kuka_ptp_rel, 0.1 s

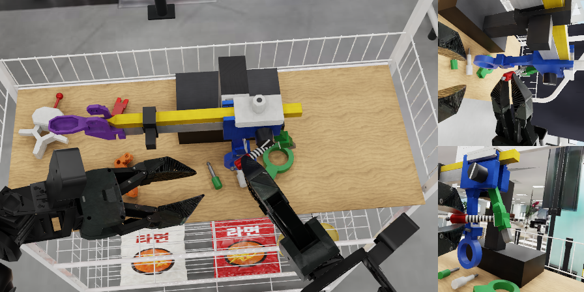R joints -5 -30 51 -98 -108 -21 9, 514 -23 121, 88 48 -1, 6 -13 -99, 13. L joints -32 41 -57 -73 38 -7 -45, 507 56 79, 24 -91 -34, -97 -26 0, 35. Camera 239 38 774, 43 -3 -90, -8 -100 0

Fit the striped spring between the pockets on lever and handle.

R: PTP_REL {A1 0.26, A2 0.89, A3 0.26, A4 0.00, A5 2.04, A6 -2.16, A7 -1.43}
R: GRIP(0.0)
L: GRIP(36.2)
